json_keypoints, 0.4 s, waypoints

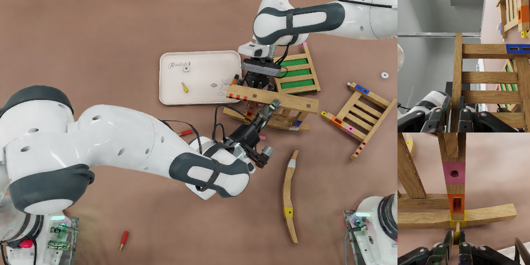R 390 -157 33, -69 17 -70, 21 98 3, 11. L 317 -203 183, 73 -69 1, 1 -1 -100, 12. Camera -82 7 1034, 35 2 -94, -1 -100 -2
{"right": {"points": [473.6, -177.6, 116.7, 387.1, -171.9, 32.3, 393.7, -141.6, 33.3]}, "left": {"points": [229.7, -121.1, 181.1, 317.1, -203.7, 166.8, 316.9, -203.2, 199.1]}}

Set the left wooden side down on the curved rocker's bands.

{"right": {"points": [464.5, -175.1, 116.2, 378.7, -163.8, 32.4, 383.1, -144.3, 33.0]}, "left": {"points": [229.8, -121.1, 181.0, 317.1, -203.6, 172.9, 316.9, -203.3, 192.9]}}
